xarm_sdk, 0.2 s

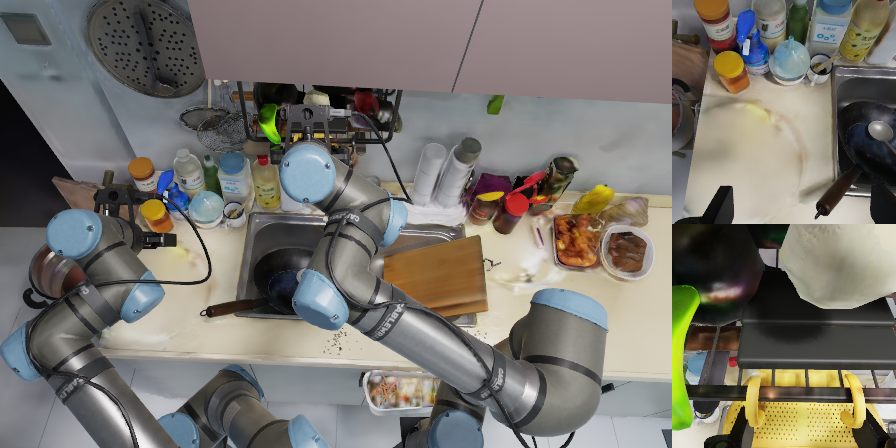R 483 15 611, 74 -2 -67, 0 -100 4, 67. L 377 365 426, 47 -2 -88, 1 -100 3, 88. Camera -117 6 1314, 52 -4 -85, -1 -100 4
right.set_servo_cartesian([483.0, 14.5, 611.0, 176.9, -47.8, 2.4])
right.set_gripper_position(655)
left.set_servo_cartesian([376.5, 365.4, 425.6, 178.1, -28.0, 1.2])
left.set_gripper_position(850)

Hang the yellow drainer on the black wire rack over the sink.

right.set_servo_cartesian([483.0, 14.3, 610.9, 177.0, -48.1, 2.4])
right.set_gripper_position(267)
